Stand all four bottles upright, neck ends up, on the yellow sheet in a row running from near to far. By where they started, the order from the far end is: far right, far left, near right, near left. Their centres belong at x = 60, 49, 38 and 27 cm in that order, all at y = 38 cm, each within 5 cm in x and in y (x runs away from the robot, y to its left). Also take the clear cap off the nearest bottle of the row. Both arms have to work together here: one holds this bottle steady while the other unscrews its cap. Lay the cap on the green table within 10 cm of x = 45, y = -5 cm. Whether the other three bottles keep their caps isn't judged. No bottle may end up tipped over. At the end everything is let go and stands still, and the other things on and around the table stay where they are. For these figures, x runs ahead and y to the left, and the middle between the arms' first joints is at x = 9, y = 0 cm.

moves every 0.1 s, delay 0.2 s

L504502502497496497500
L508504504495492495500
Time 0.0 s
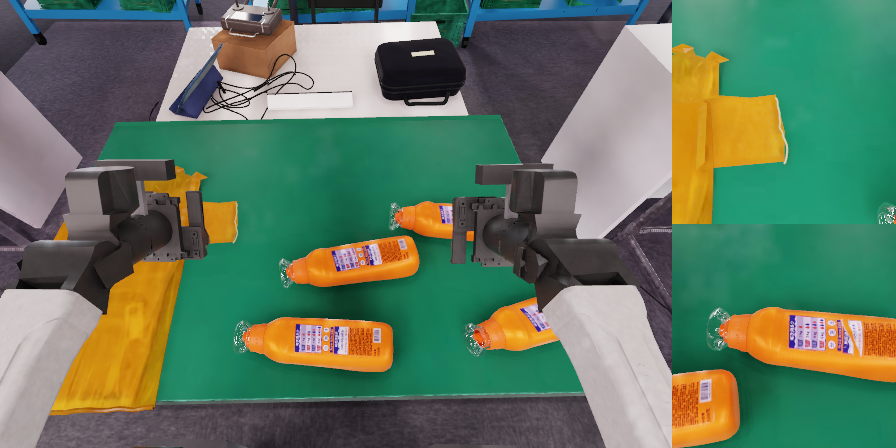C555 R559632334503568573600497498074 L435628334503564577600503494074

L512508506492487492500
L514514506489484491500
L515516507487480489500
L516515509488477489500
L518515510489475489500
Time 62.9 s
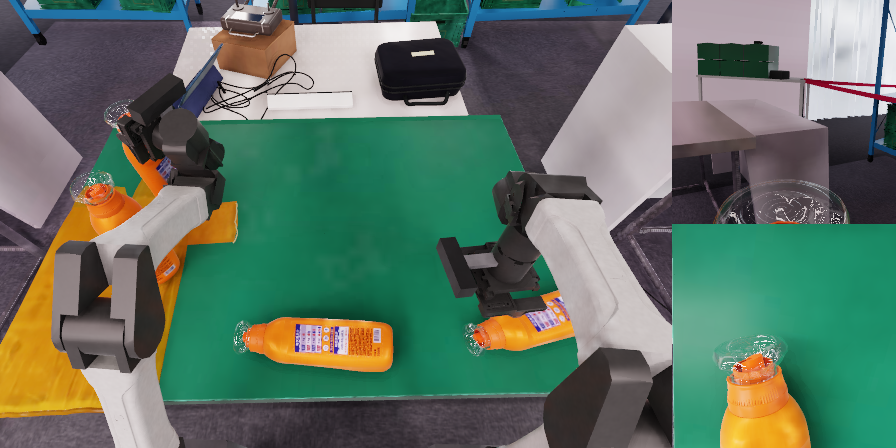C555 R571653316496600492486507599074 L402611386413482546546502589051

R502510498496492497500 L491513499496496502490
R502509499497493497500 L491514499497496502490
R501509500497493497500 L492514500497496501490
R501509500498493497500 L492515500496496501490
R501507501498494497500 L493512500497497501490
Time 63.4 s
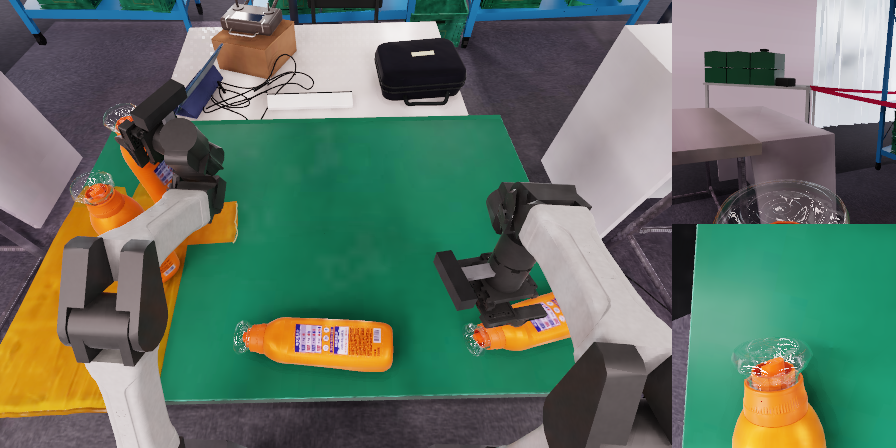C555 R572656314497599488481512598074 L400614386412481544544503590051

R502505501499495498500 L493509499498497501490
R501502502499496498500 L494506499498497500490
R501502502499496498500 L495505500498498500490
R501502502500496498500 L496504500498498500490
R501502502500497498500 L496505500498498500490
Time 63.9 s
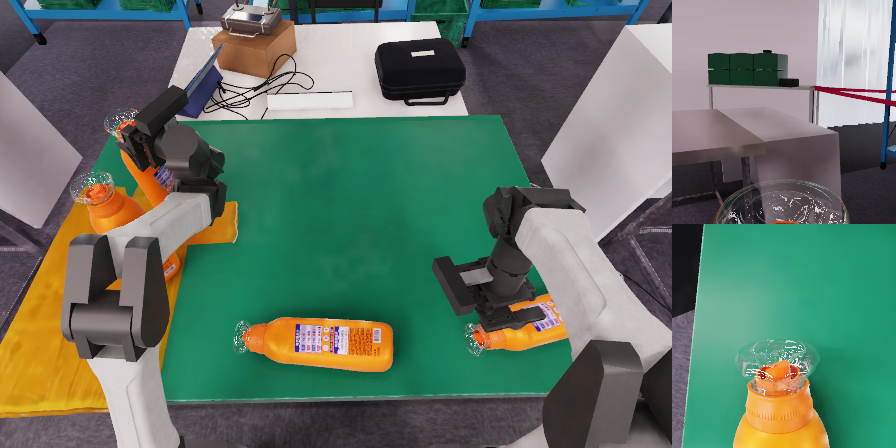C555 R572658313499599486479513597074 L400615386412480543544504590051

R501502502500497498500 L496504500498498500490
R501501503500497498500 L496504500498498500490
R501501503500497498500 L496504500498498500490
R500501503500497499500 L496504500498498500490
R500501503500497499500 L496504500498498500490
R500501503500497499500 L496504500
R500501503500497499500 L497503500
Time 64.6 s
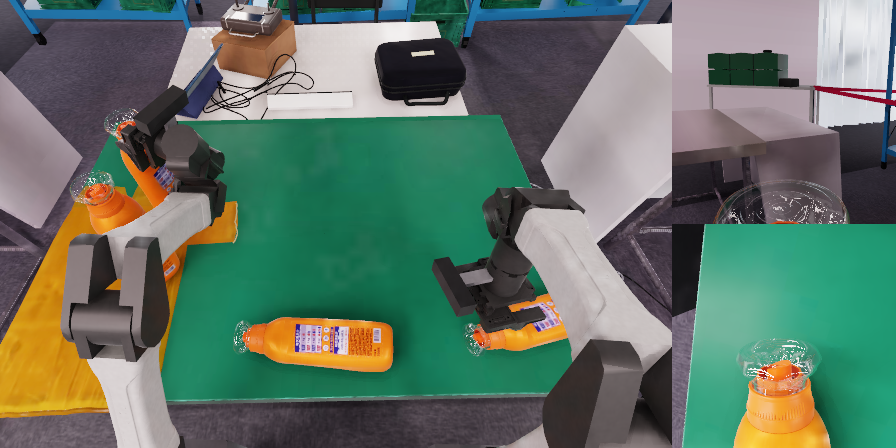C555 R572658313499599486479513597074 L399616386412480543543504590051

R500501503500497499500
R500501503500497499500 L500498501
R501501502 L500497501
L500497501
L500496501
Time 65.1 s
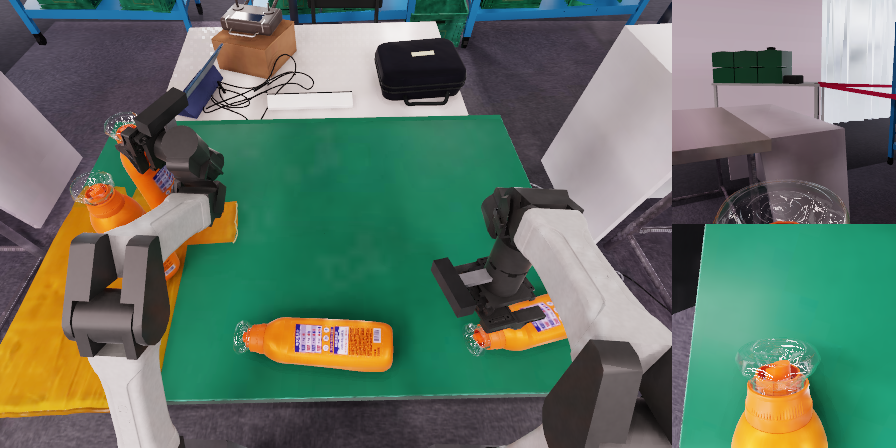C555 R572658313499599486477513596074 L399617386411481542542506591051

L500496501
L500496501
L500496501
L500496501
L500496501
L500496501
L500496501
L500496501
L500496500
L501500500
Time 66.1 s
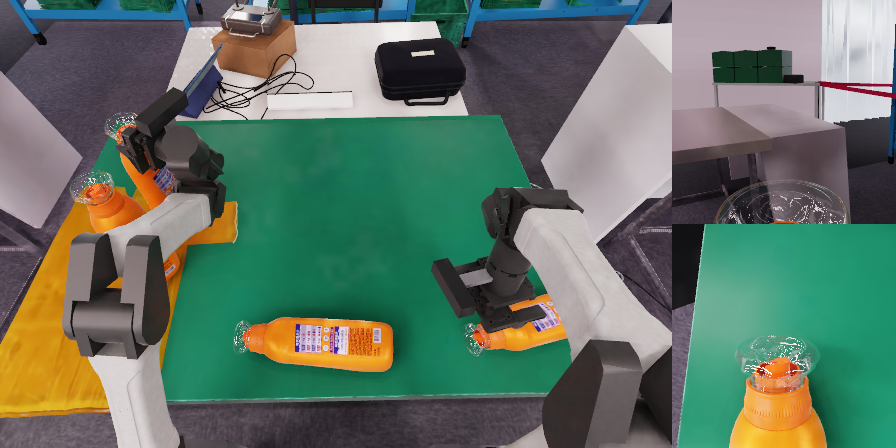C555 R572658313500599487476513596074 L399617386411481542542506591051

L501504500499500500490
L501506500
L501508500498500500490
L501511500497500500490
L501511499497500500490
L500513499496500500490
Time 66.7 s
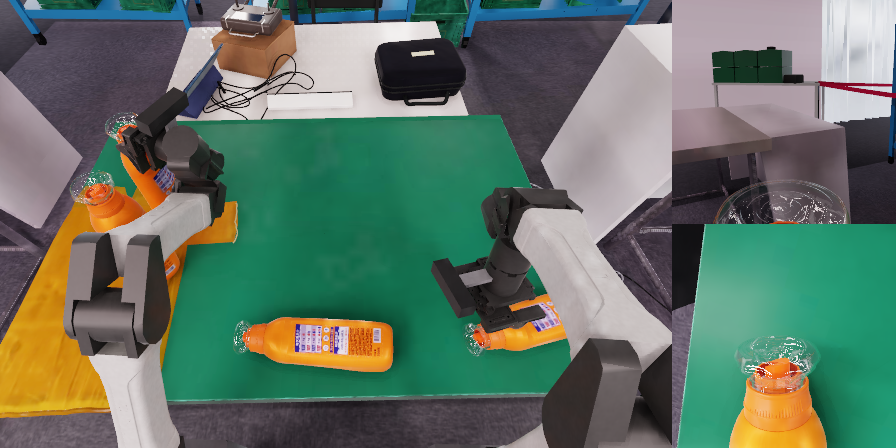C555 R572658313500599486476513596074 L399618386411481542542507591051

L500515499496500500490
L500517499495500500490
L501520499495500500490
L500523499494500500490
L500524499493500500490
L501527499493500500490
L500530498492500500490
L500532498491500501490
L500535498491500501490
L500537498490500501490
L500500500500500500490
hold
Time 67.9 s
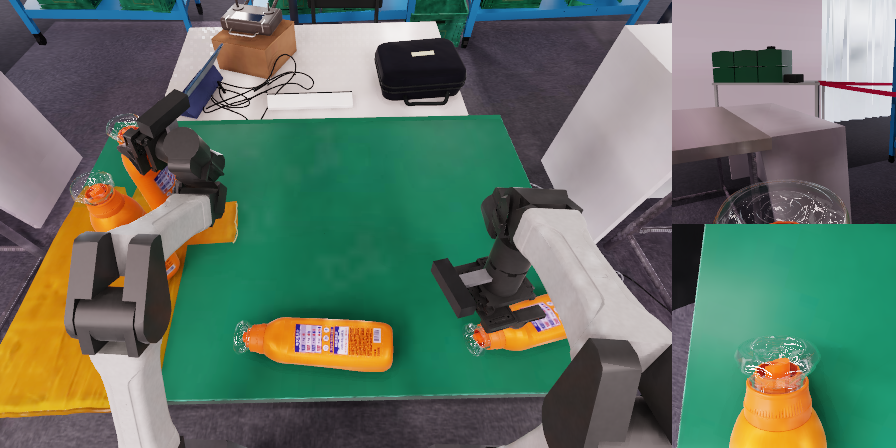C555 R572658313500599486476513596074 L399619386411481542542507591051

hold
hold
hold
L500502500500500500524
L500502500500500500524
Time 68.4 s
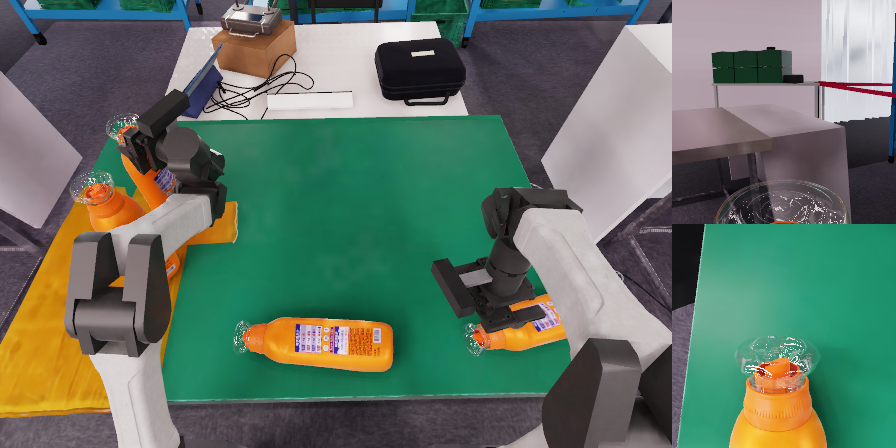C555 R572658313500599486476513596074 L399618386411481542542507591051

L500502500500500500523
hold
hold
L500502500
L500502500
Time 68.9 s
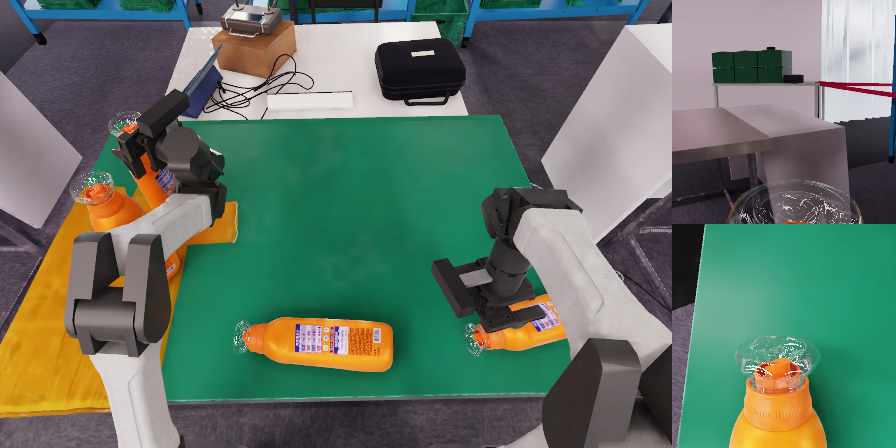C555 R572658313500599486476513596074 L398618386411481542542507591075

hold
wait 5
R498510498496501503500
R496520495491502506500
R493532491489502508500
R492534489491502509500
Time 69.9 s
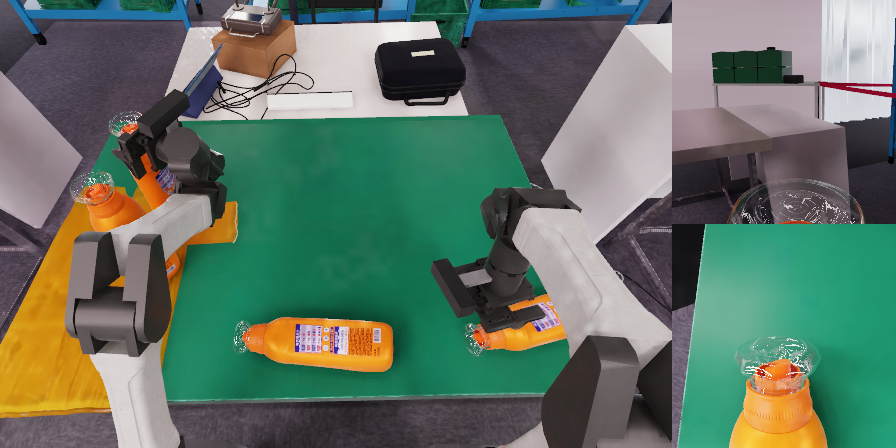C555 R572661313499598482476517596074 L398619386411481542542507591075

R493529490494502508500
R495523492497502506500
R496519493499502504500
R497516493499501503500
R497513494499501503500
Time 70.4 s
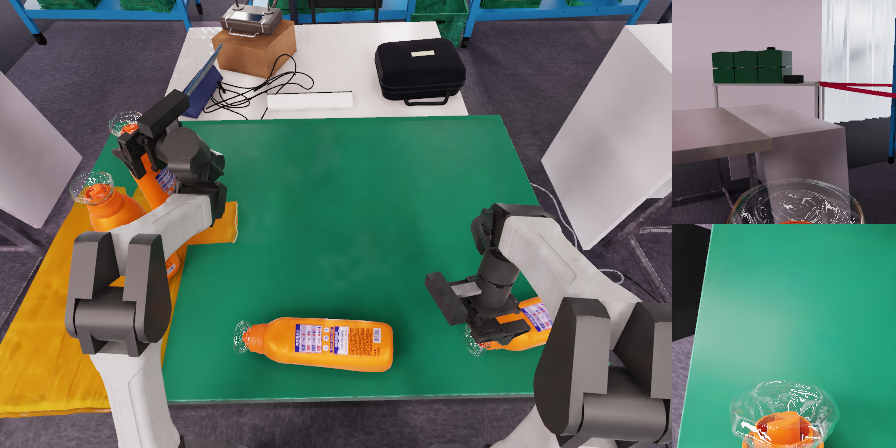C555 R569673309493596474475524594074 L398619386411481542542507591075

R498510496
R498509497
R498508497
R498507497
R499503500
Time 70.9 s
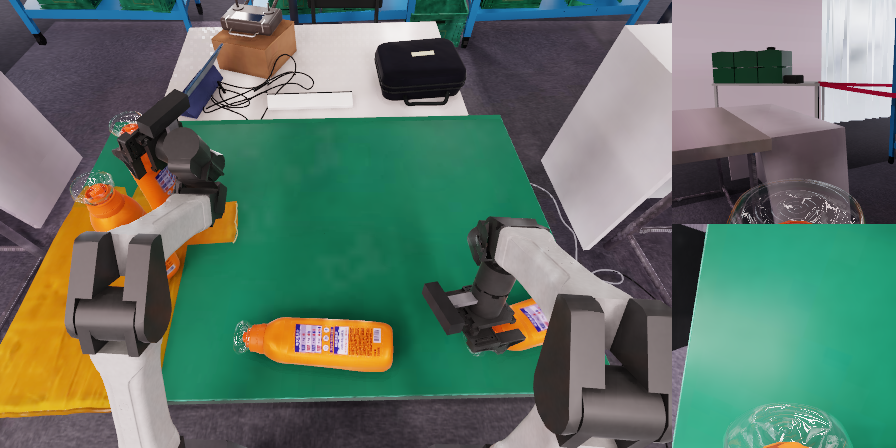C555 R569678307492596473475525594074 L398619386411481542542507591075

R500499503
R500498504
R500498505
R500497505502501502500
R500497505502501502500
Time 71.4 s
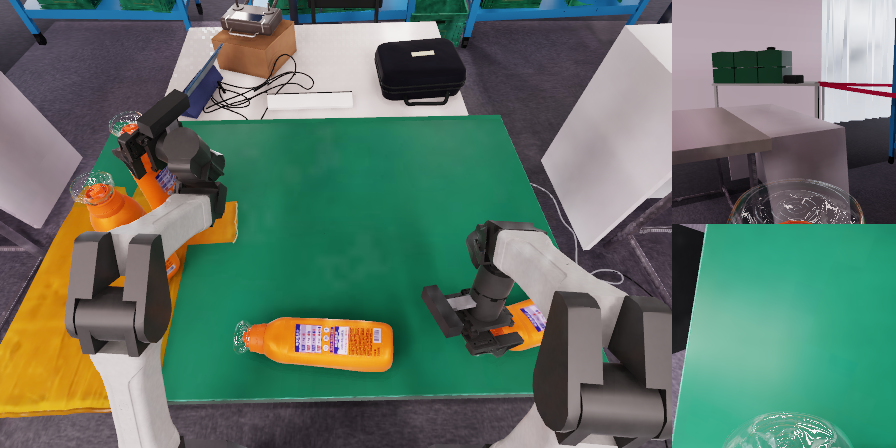C555 R569679307492596472475526593074 L398619386411481542542507591075

R500497505502501502500
R500497505502501501500
R501497505502502501500
R501497505
R501497505
R500497505
R500497505
R500497505
R501497505
R501497505
R501497505
R500497505
R500497505
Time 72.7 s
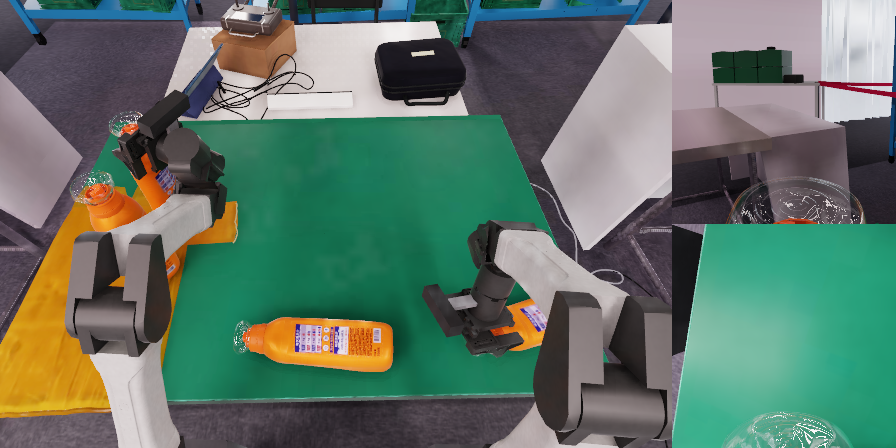C555 R569679307491596473476524594074 L398619386411481542542507591075

R500497505
R500497504
R500498504
R500498504
R500498504
R500498504
R500498504
R500498504
R500498503
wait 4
R500500500500500500460
R500499501500500500460
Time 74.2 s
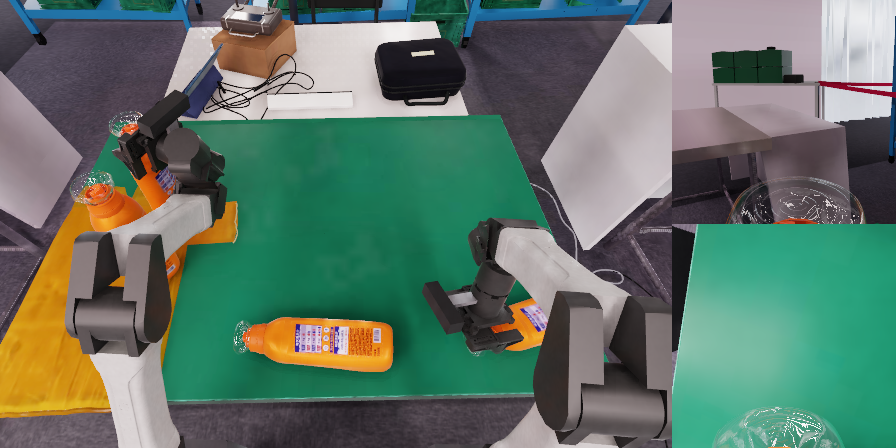C555 R569678308491596474476524594074 L398619386411481542542507591075

R500499501500500500460
R500500500500500500460
R500500500500500500460
R500500499500500500460
hold
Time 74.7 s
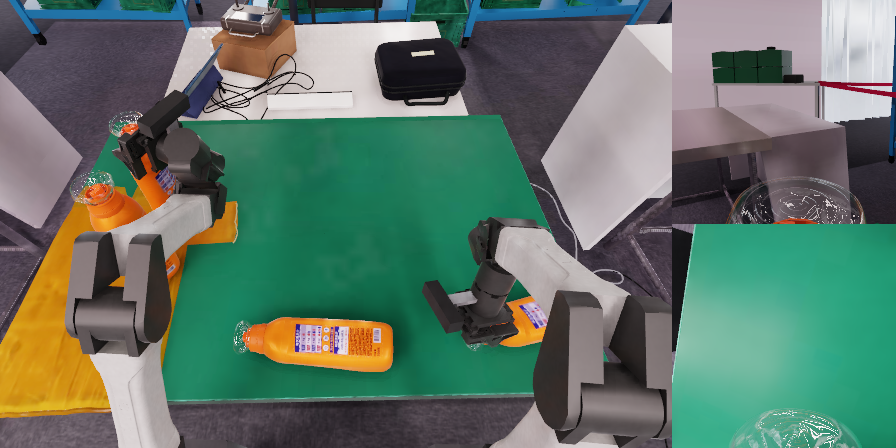C555 R569678308490596474476523594049 L398619386411481542542507591075

hold
R500489502505500499490
R501479505510500499490
R495473509512505499490
R491468512513510498490
R484477514508516498490
R478485512504521499490
R474491511501524500490
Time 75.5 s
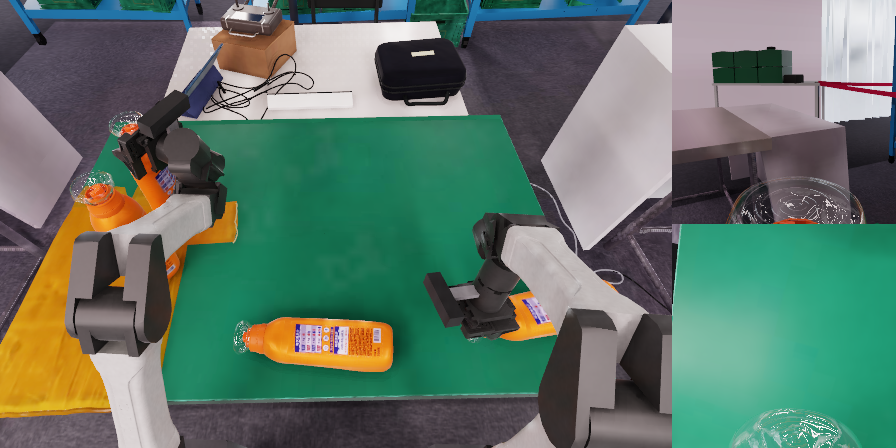C555 R566671313488598485486513598049 L398619386411481542542507591075

R473496509497526501490
R472500508495527501490
R472500507495528501490
R472499507495528501490
R472499508496528501490
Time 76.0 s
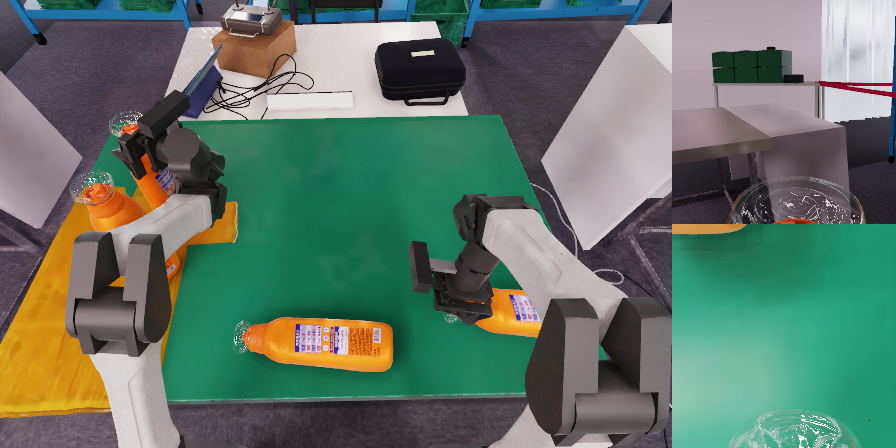C555 R557671319482598488513515598049 L398619386411481542542507591075

R472499508496528501490
R471500509496528501490
R471500510496527501490
R472501510496526501490
R479501505496519500490
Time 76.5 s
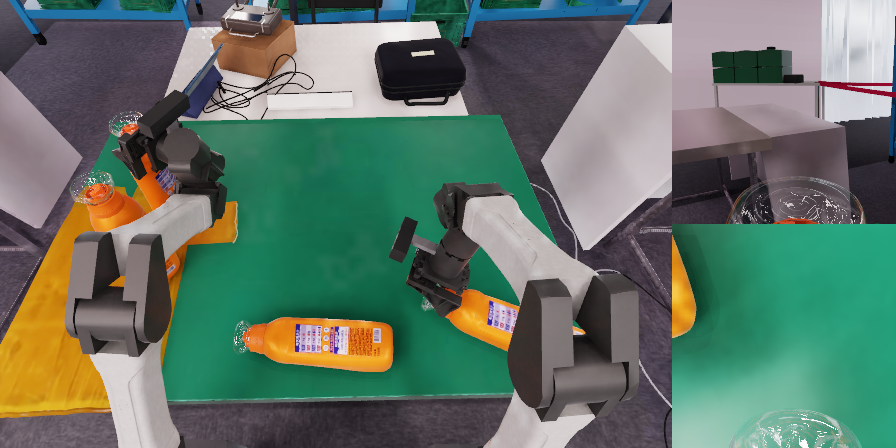C555 R546671324476597490547521586049 L398619386411481542542507591075

R486507502497513500490
R491511501498508499490
R493514500499506499490
R494514496497504499490
R495515492496503499490
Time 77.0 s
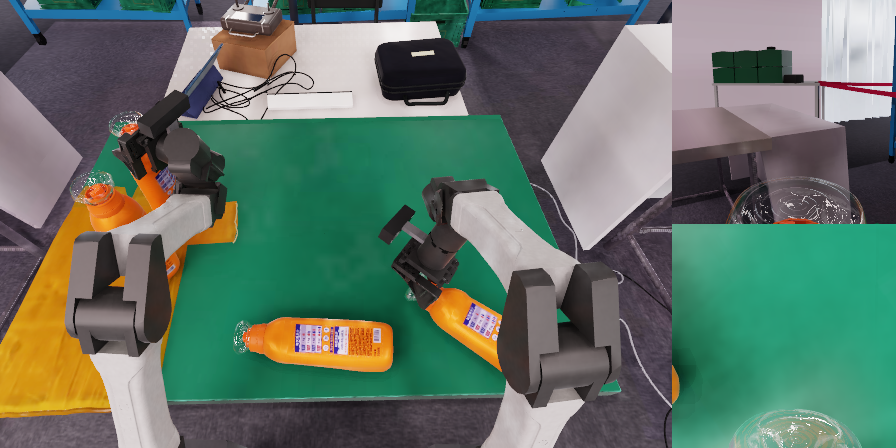C555 R542673328473596495560521577049 L398619386411481542542507591075

R496516490495502499490
R496516490495502499490
R496516490496501499490
R496514490496501499490
R497511489496500499490
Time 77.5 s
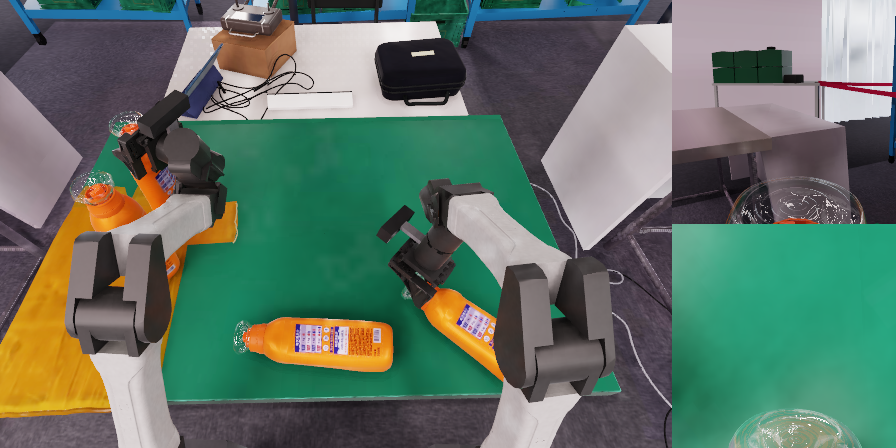C555 R541677329473596495562521575049 L398619386411481542542507591075

R498509489496500499490
R498509490496500499490
R498508490496500499490
R498508490496499499490
R498508490497499499490
R498508490497499499490
R498508490497499499490
R498507491497499499490
R498507491497499499490
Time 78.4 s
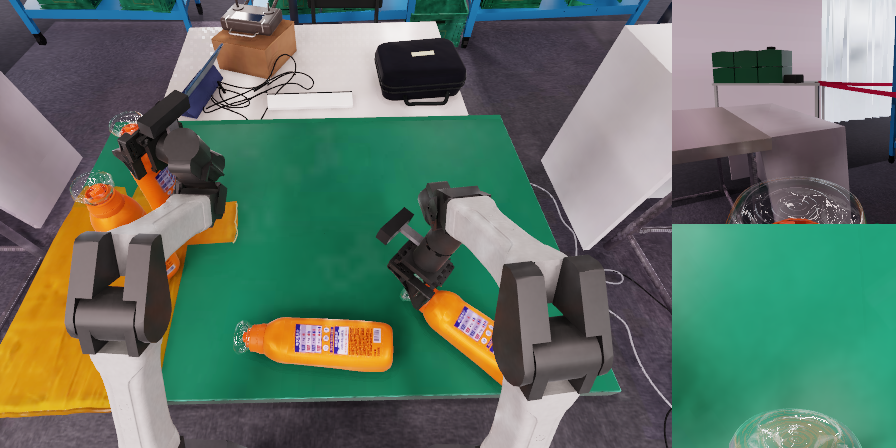C555 R541677328473596495563522574049 L398619386411481542542507591075

R498507491497499499490
R498507491497499499490
R498507491497499499490
R498506492497499499490
R499504495
R500503495
R500504495
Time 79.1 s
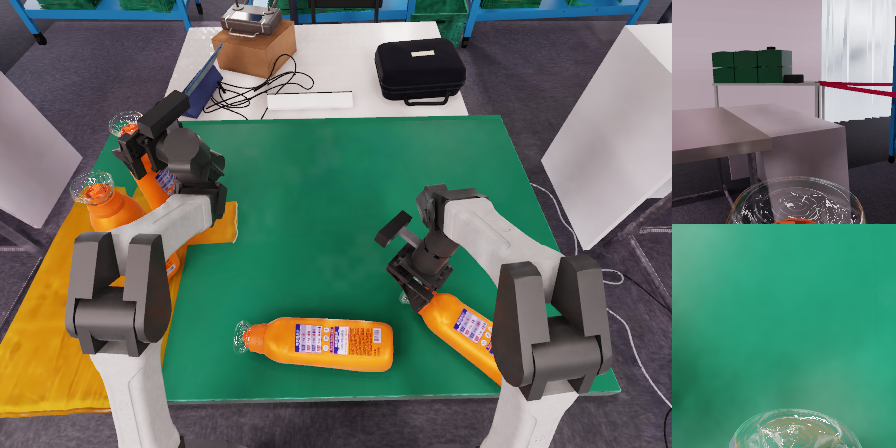C555 R541678327473596493563523575049 L398619386411481542542507591075

R500504495
R500504495
R500503495
R500503495
R500503496
R500503496
R500503495
R500503496
R500502498499500500526 L508499500
R500500501500500500526 L516498499500502501500
R500500501500500500525 L522498495499500500500
L528500492498498499500
R500485503506500501500 L537498487497497498500
R499471505511500501500 L541498482496496498500
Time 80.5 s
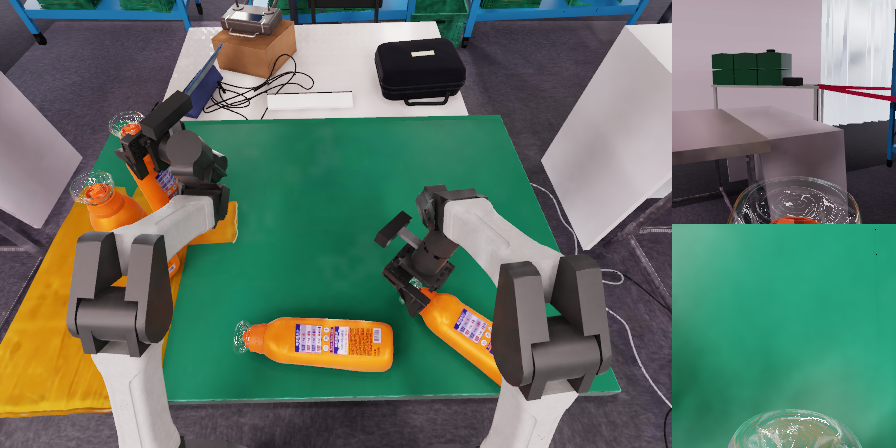C555 R541679327473596493563523574075 L402618386412480542542505591075

R499467506512500502500 L533499484495496498500
R500455509517500502500 L533505487493500498500
R501449509519501502500 L534508490492503497500
R501451508518501502500 L534505491494504496500
R508457506516506501500 L539498490499508493500
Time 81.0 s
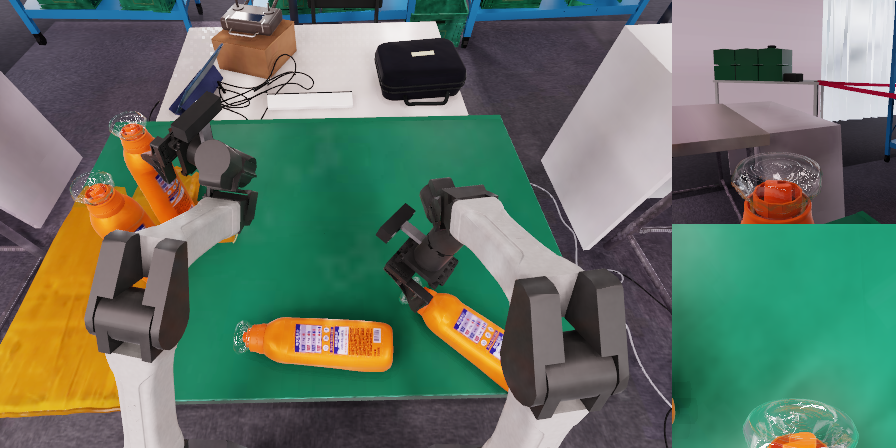C555 R540668329472596506563513577074 L418622382412485545543513589075

R514465504513511501500 L540491488504510491500
R516471503511513501500 L538487488509511489500
R521475501509516500500 L540487489511512487500
R523478500508517500500 L542492490509513486500
R524479499508518499500 L544493491509513485500
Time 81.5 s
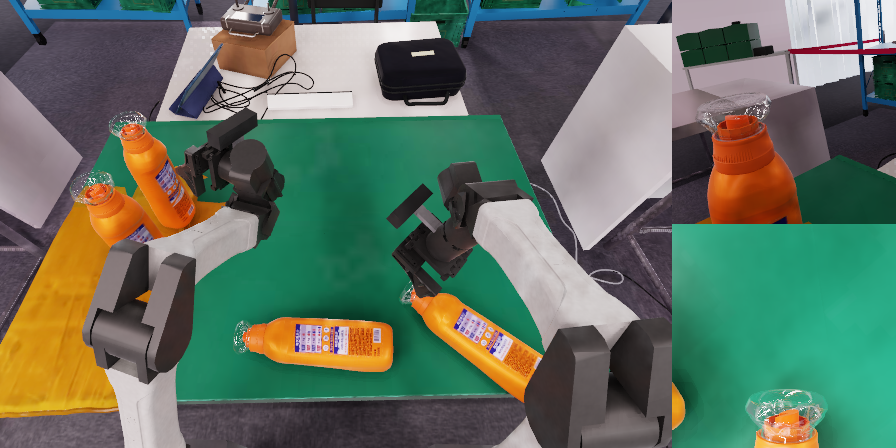C555 R543658330471594521570506571074 L431627379417495556554521582075

R525479499509518499500 L546493492511514483500
R525477498510518499500 L547492492511515482500
R525477498509517499500 L546492492510514482500
R525478498509518499500 L547493491509514481500
R526479498510518499500 L548494491507514479500
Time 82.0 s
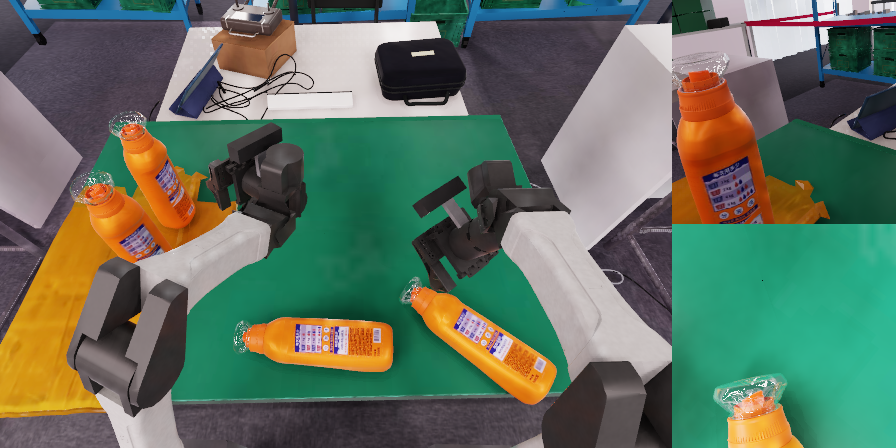C555 R552653331477591535585501553074 L448634373428509569569518570075

R525480497509517499500 L546491492507513479500
R525479496509518498500 L548486493508511477500
R525479497510518498500 L550481492507511475500
R524480496509518499500 L549477493508509475500
R525480496509518499500 L550477492507508474500
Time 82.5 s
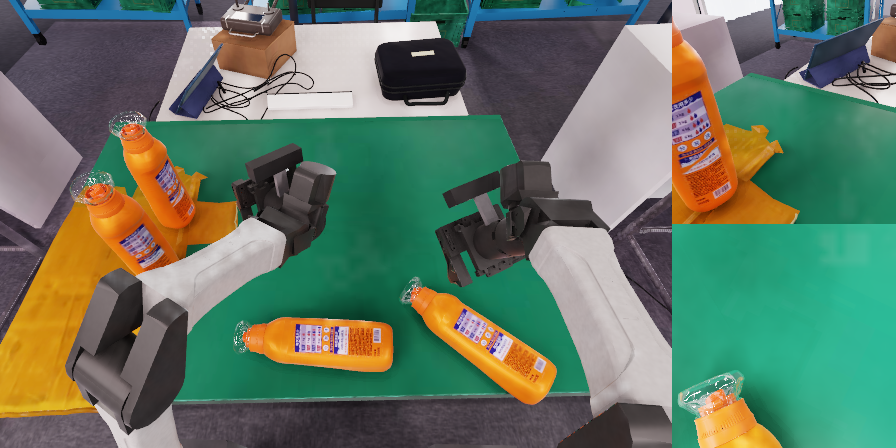C555 R561648331486587547594497534074 L462642367440526576580514558075

R525480497509519499500 L551478490505507473500
R523482496508517499500 L549480490505507474500
R524481496509518499500 L551482489503506474500
R525481495509519499500 L550486485500505475500
R524481495509518499500 L549486487500504476500
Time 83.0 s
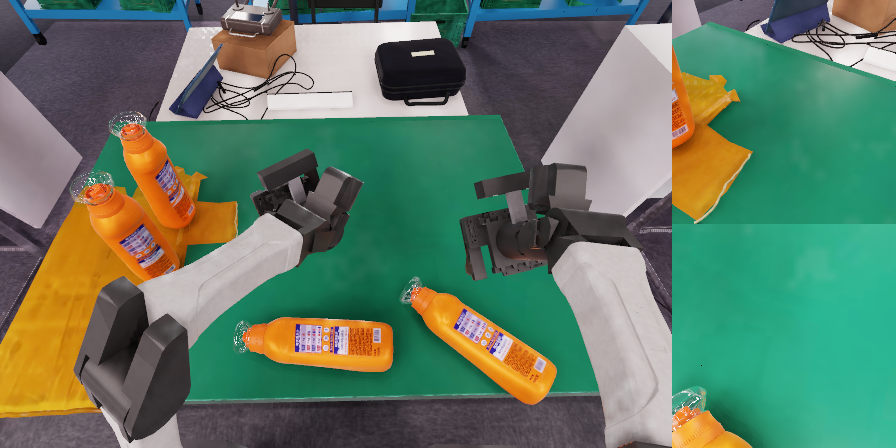C555 R569643331496582557599495513074 L476643360452542577585500552075

R524481494509518499500 L551490486498503476500
R525482494509518499500 L551496483495502477500
R524483494508518499500 L549499484495502478500
R524482494508518499500 L550499483495501478500
R524482494509518499500 L551498480493500478500
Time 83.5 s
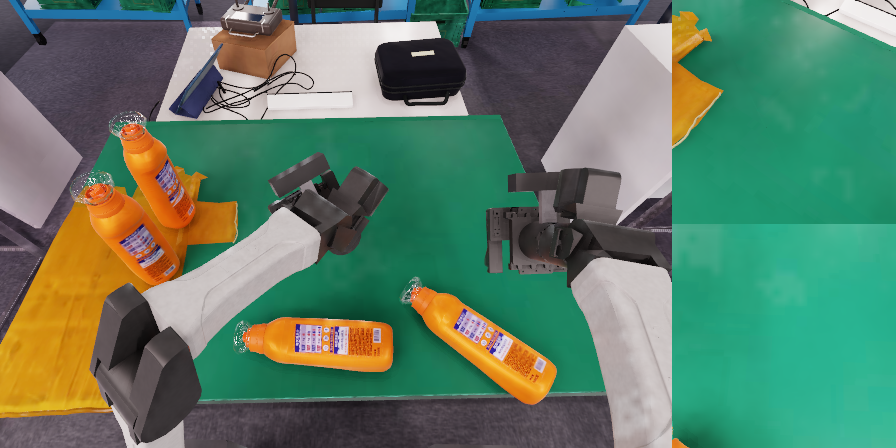C555 R577639331509577563600495492074 L490644352464557574585488551075

R524482493509517498500 L550497480493500479500
R522483492509517499500 L551497479493499478500
R522483493509517499500 L550497477491499479500
R521484493508516499500 L549497477491498480500
R515486493506512499500 L550498476491498480500
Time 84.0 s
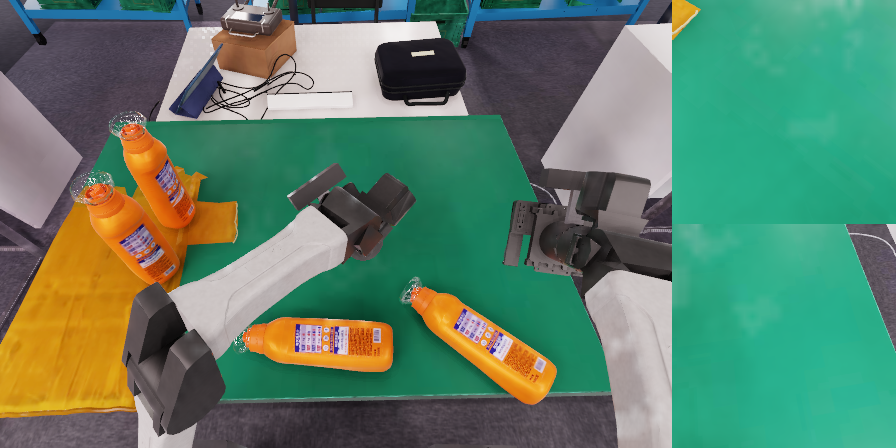C555 R585635330521571567596497472074 L504647343475572564582480554075

R510489493504507498500 L550498474490497480500
R507490494503505498500 L548498474490497481500
R506490494503503498500 L549497474489497481500
R506490494503503498500 L549497472488497481500
R506490494503503498500 L547496473489497482500
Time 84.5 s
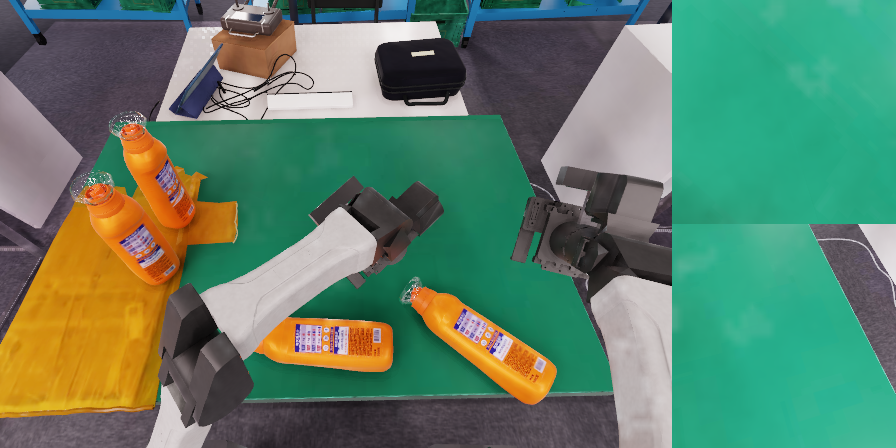C555 R587635330525570567594498467074 L519650334486584552576475560075

R505490494503503498500 L547497471488497482500
R505490494503502498500 L544497472488498483500
R505490494503502498500 L541496474489498485500
R505490494503502497500 L532495479491498488500
R505490494503502497500 L528497483493498489500
